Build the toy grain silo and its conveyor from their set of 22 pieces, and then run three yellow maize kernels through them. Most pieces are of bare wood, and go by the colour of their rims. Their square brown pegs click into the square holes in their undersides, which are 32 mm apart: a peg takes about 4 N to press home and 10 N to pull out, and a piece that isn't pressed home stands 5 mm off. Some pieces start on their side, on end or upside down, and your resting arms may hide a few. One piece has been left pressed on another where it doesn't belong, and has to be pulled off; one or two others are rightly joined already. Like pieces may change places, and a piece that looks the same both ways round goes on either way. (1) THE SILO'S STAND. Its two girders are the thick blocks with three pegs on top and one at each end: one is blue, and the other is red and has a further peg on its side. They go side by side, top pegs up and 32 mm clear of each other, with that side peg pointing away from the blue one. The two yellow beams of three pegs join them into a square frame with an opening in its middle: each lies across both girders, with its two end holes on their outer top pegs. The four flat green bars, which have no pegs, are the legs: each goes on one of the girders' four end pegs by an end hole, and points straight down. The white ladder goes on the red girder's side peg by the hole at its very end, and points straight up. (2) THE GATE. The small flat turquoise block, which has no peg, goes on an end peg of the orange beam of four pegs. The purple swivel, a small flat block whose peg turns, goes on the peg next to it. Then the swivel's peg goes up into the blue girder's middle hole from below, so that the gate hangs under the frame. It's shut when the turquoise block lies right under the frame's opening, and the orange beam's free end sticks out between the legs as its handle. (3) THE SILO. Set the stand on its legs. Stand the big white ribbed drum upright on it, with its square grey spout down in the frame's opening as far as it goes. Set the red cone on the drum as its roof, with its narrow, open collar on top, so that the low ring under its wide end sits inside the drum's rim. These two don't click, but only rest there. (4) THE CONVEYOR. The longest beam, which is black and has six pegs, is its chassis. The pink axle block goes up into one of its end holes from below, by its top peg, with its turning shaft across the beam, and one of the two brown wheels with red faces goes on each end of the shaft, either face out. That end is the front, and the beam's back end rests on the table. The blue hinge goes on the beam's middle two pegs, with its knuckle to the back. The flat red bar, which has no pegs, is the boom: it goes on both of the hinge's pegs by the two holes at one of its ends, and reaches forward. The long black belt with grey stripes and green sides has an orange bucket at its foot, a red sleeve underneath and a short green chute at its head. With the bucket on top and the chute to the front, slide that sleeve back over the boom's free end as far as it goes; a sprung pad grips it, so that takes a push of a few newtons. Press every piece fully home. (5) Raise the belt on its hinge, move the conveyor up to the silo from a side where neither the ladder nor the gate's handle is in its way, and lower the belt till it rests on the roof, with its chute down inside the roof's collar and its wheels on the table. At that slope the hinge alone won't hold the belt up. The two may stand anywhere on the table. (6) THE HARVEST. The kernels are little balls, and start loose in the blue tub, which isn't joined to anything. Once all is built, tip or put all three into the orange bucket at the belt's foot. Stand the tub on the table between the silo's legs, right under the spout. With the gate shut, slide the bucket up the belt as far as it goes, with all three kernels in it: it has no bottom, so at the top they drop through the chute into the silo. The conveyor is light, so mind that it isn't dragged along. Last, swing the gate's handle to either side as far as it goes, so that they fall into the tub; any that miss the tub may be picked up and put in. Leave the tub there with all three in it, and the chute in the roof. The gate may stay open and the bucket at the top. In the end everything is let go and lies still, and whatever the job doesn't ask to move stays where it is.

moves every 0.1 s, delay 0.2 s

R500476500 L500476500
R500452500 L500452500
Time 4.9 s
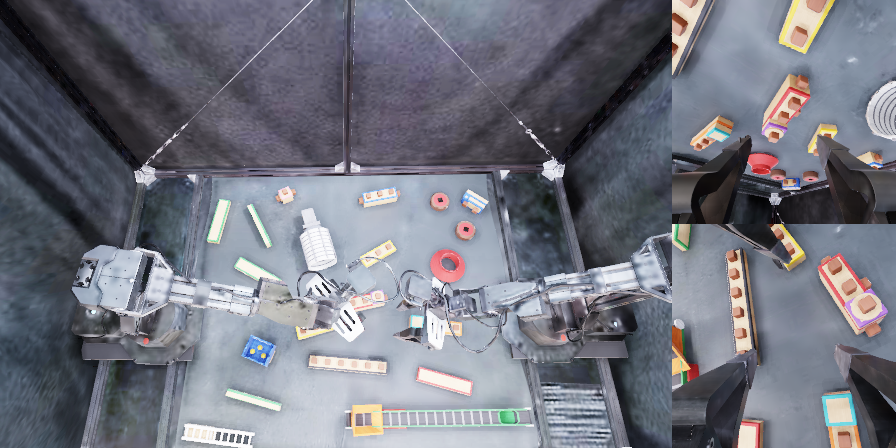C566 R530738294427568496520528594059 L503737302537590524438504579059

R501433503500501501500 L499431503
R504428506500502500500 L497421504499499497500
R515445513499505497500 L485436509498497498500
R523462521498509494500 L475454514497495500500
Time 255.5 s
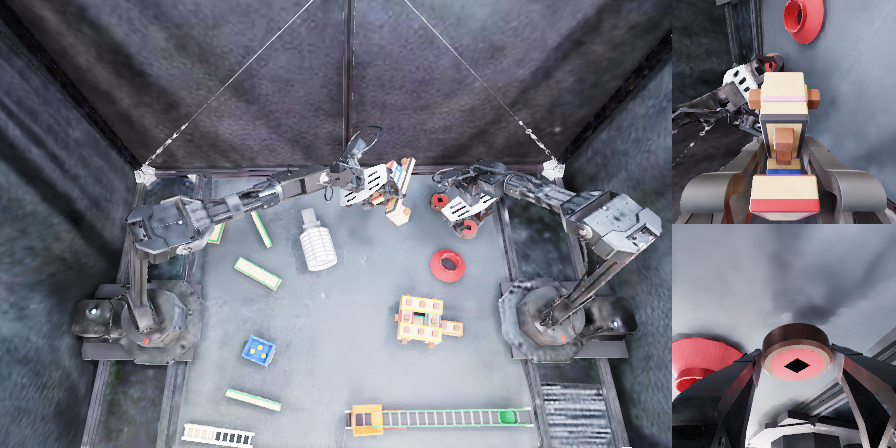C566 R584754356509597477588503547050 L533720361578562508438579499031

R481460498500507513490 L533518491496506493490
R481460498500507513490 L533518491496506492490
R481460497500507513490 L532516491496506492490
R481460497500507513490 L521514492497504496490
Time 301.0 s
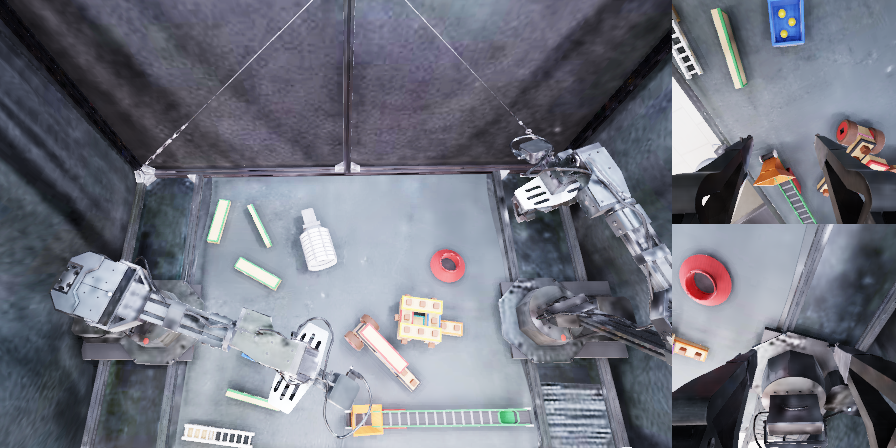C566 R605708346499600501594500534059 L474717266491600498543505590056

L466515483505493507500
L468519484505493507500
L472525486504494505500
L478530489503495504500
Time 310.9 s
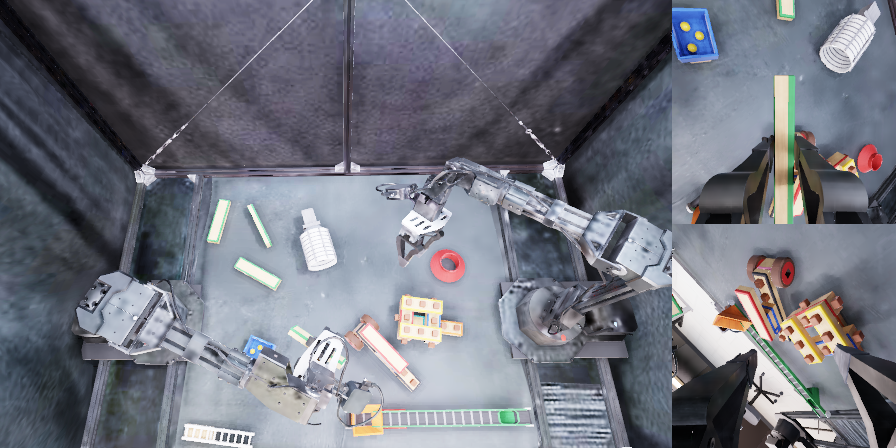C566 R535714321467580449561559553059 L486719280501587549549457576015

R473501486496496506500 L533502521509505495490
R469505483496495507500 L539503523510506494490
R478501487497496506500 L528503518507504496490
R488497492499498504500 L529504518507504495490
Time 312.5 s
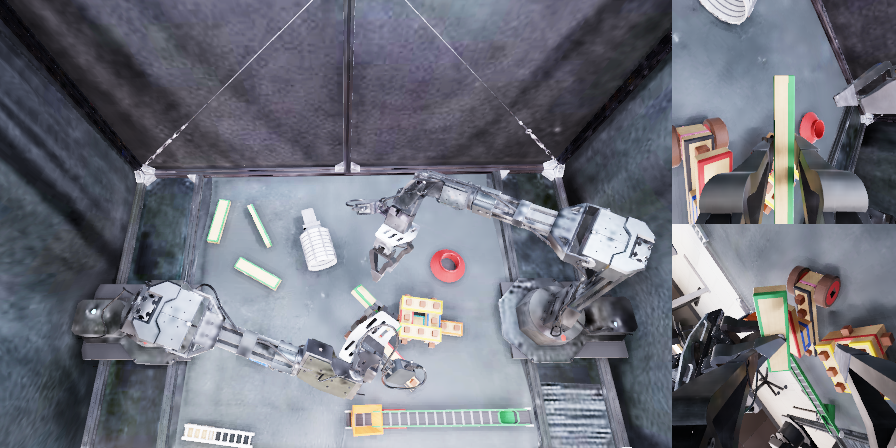C566 R522716314464572441551568552059 L517725300526567570555430546015

L511502508502500497490
L508501506
L506500504
L504500503
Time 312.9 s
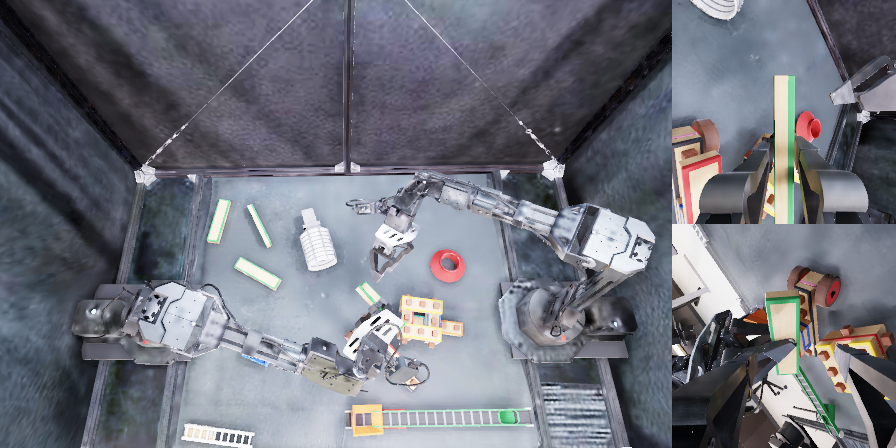C566 R522716314464572441551568552059 L519725302528565571555429544015

L503500503
L503499504
L502499504
L502500502
L502500501
hold
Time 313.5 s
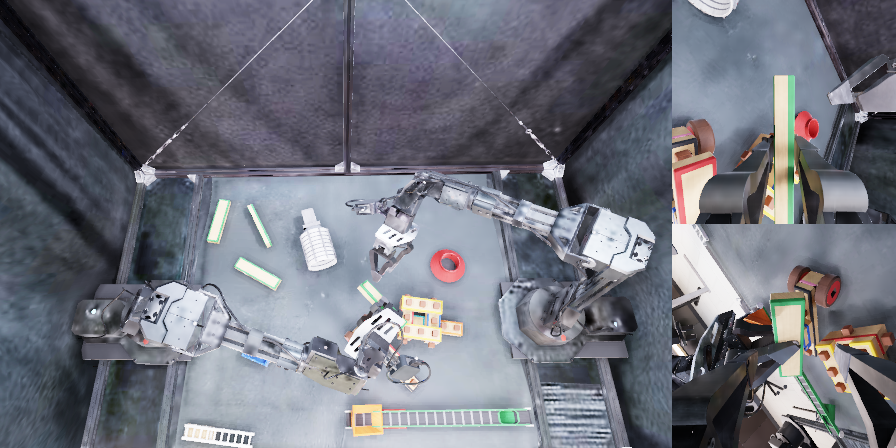C566 R522716314464572441551568552059 L520725303528564571554428544015

hold
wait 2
R499509492
R497517485500501499500
R498517486
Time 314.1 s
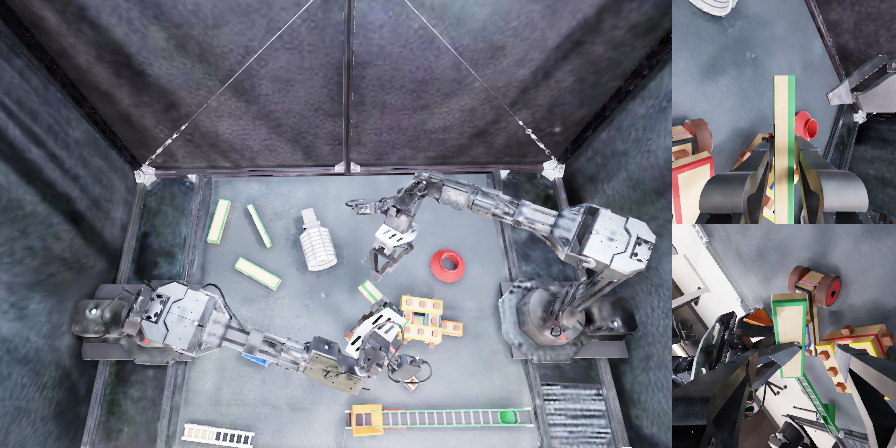C566 R522716314464572441551568552059 L520725303529564571553428544015

R497517487
R497517489
R497518489
R498514492
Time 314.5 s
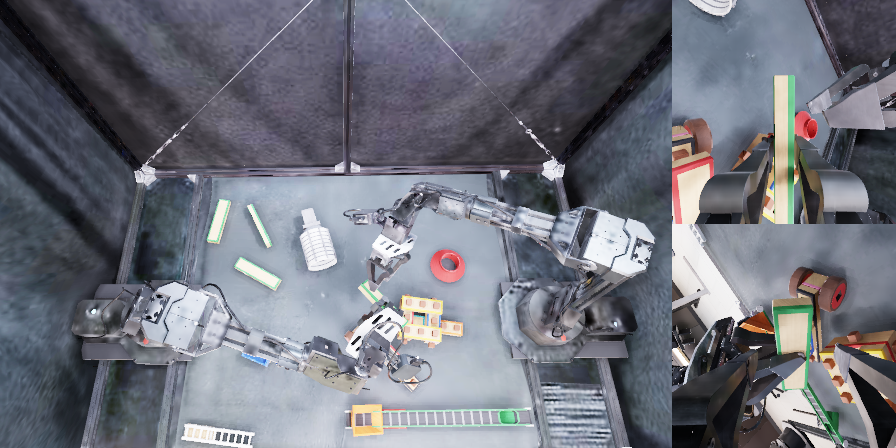C566 R520720310464572441551568552059 L520725303529564571553428544015

R499515494
R499514495
R499516494
R499515493
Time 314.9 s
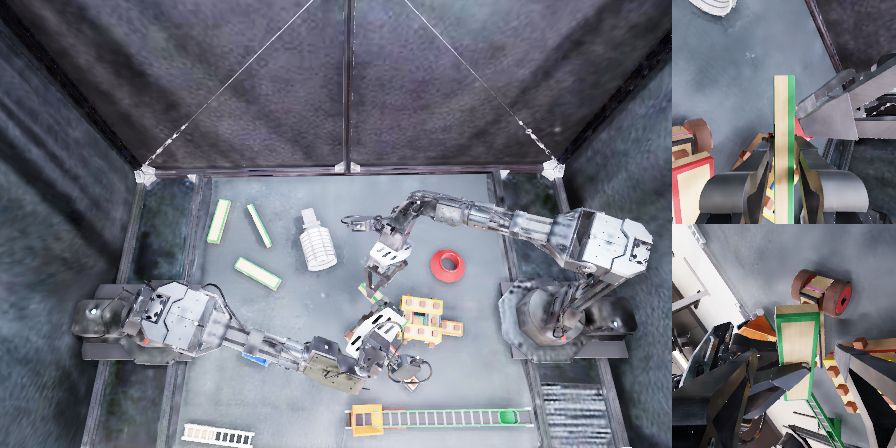C566 R519722307463572442551568552059 L521725303529564571553428544015

R501514494
R500509497
R499504500500499499500
R500504501
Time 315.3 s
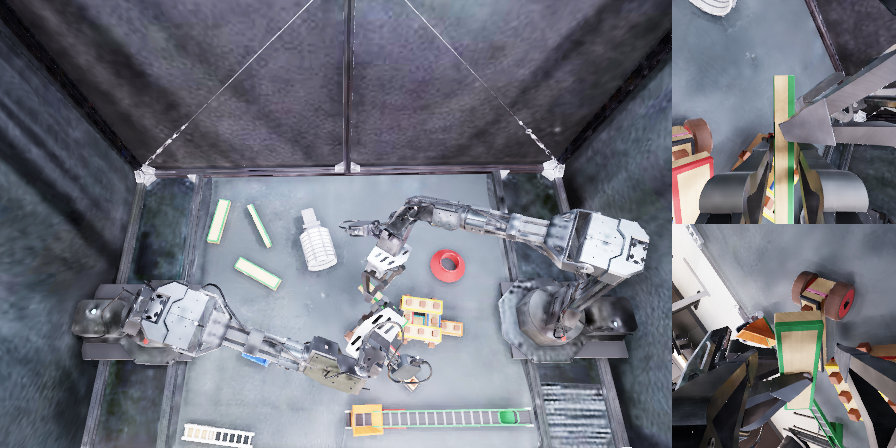C566 R518725305463572442551568552059 L521725303529564571553428544015

R500504501
R500505501
R500505501
R500505501
R500505500
R500504500
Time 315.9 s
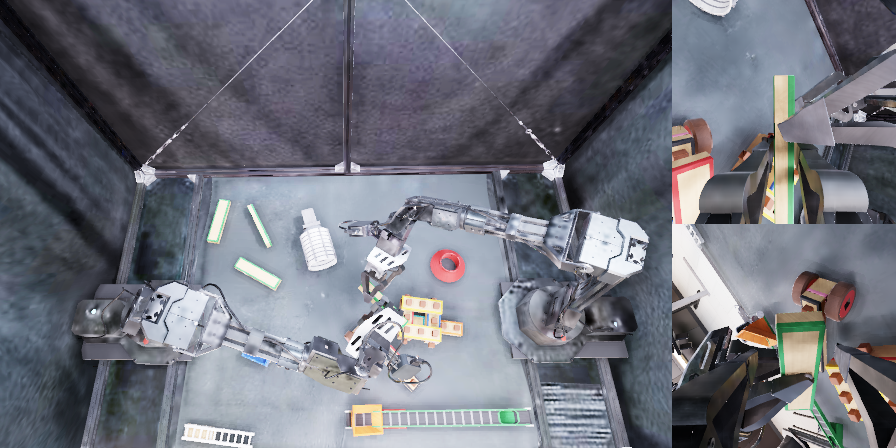C566 R518725305463572441551568552059 L521725303529564571553428544016

hold
hold
hold
R500500501500500500460
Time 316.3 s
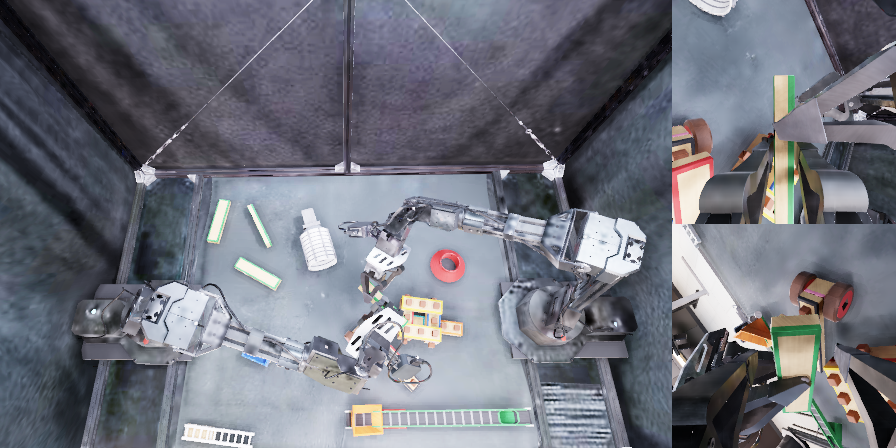C566 R518726305464573441551568553059 L521725303529564571553428544016

R500500501500500500460
R500500501500500500460
R501500501500500500470
R500500500500500500470
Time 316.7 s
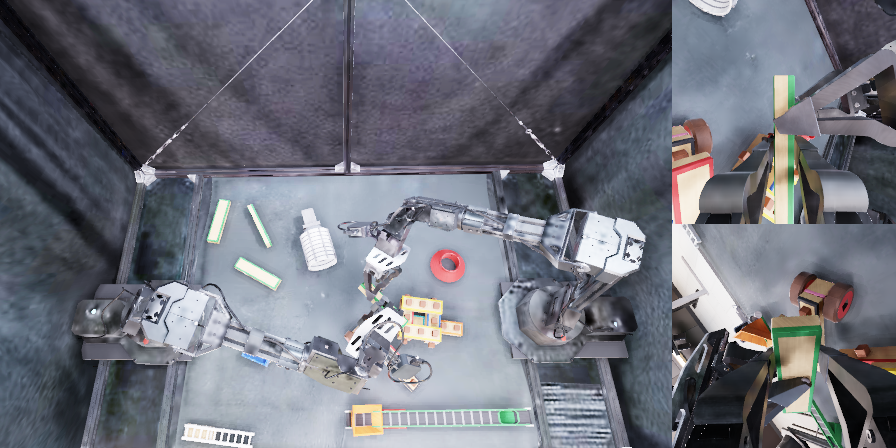C566 R517726305464573441551568553031 L521725303529564571553428544016

R501500501500500500470
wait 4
L500500500500501500526
R500500499 L500500500500500500526
L500499500500500500520
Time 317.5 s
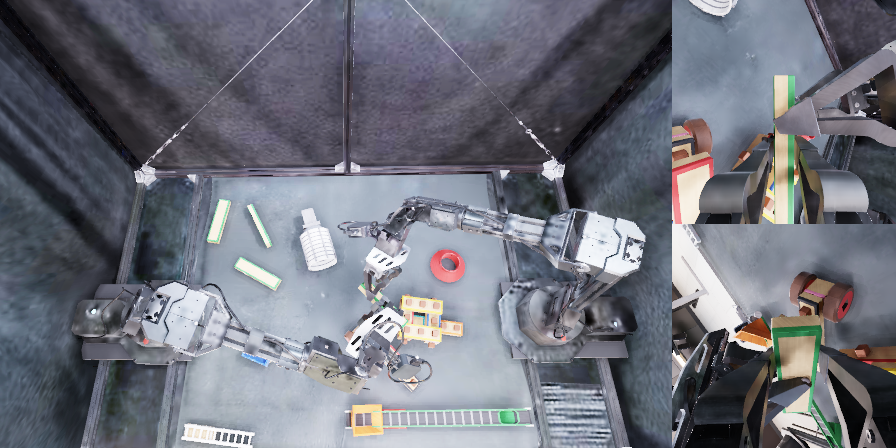C566 R517726305464573441551568553030 L521726303529564571553428544018

hold
L501497499
L502494499500500499500
L498486489
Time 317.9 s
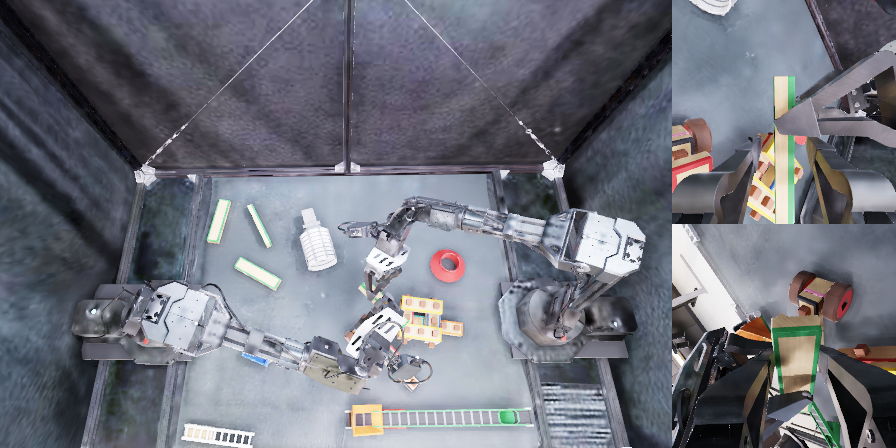C566 R518726305465573441551568553030 L521726303529564571553428544040

L492479480
L489473472
L487469466
R503493513503502495490 L479476482496496497500
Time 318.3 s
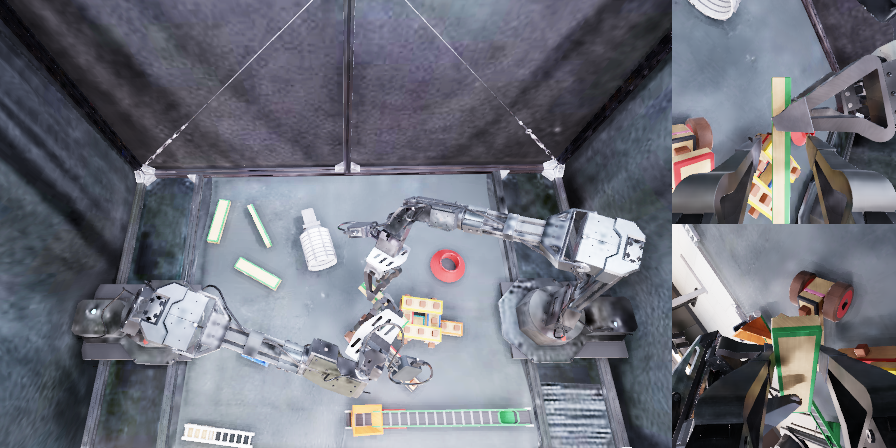C566 R518726305465573441551568553030 L519723301527564572553427544040

R505487527507505490490 L470485501494490496500
R505485531508504489490 L469494512494489497500
R507488537509504487490 L466497517494487497500
R508491541509505485490 L462496519492485496500
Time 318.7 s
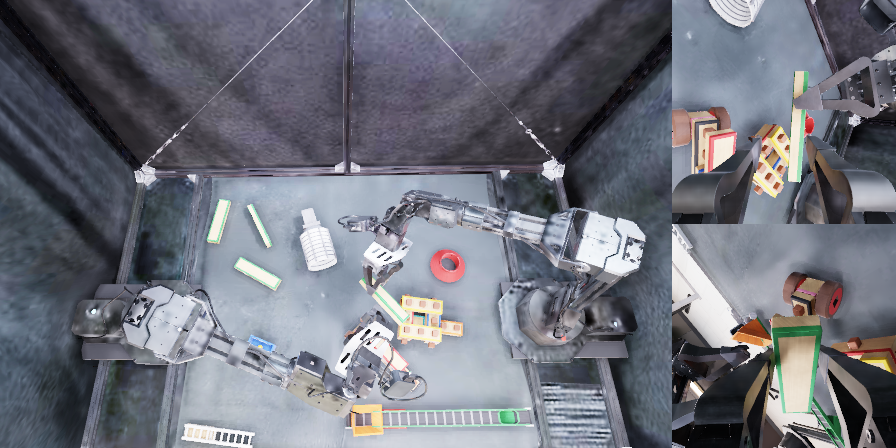C566 R518723309468577445557562554030 L513717294525566571548428550040

R506494534508505488490 L469495515494487497500
R506497536508505488490 L468495516493487497500
R507500539509505486490 L463498517493485497500
R506500532508504488490 L469497514494488497500
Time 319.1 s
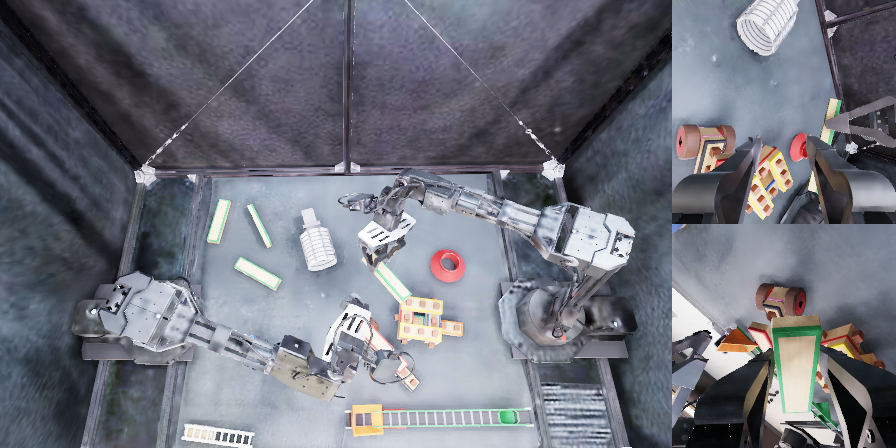C566 R520720320477585453568548555030 L503716299518570569537430561040

R507501535508505488490 L468497516494487497500
R508501539510506486490 L464498516493485497500
R507501533508505488490 L470498514494488497500
R507512531507504490490 L472498513494489498500
